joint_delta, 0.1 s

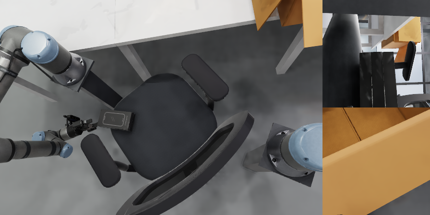R joints -72 -55 -112 -78 82 16, 376 -537 413, 45 -2 -89, -1 -100 2, 88. L joints -272 -181 -97 -94 137 77, -174 420 -280, 63 -76 14, -4 15 99, 70. Camera -162 -254 833, 17 30 -94, 40 -89 -21

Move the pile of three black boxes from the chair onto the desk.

L529496473524528491501
